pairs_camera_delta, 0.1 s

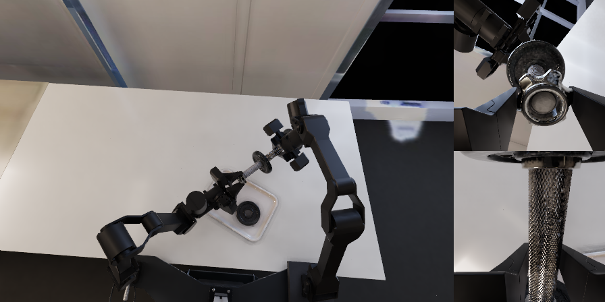R 183 -1 849, -25 27 93, 59 81 -8, 20. L 49 94 796, 81 -52 27, 23 70 67, 42. Camera 914, 1 -43 -90

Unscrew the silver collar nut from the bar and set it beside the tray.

R: rotation rx=+0.0 ry=+0.0 rz=+0.0 grip=-20 | L: position x=-1 y=+0 z=+1 rotation rx=-23.5 ry=+15.7 rz=-6.6 grip=-42
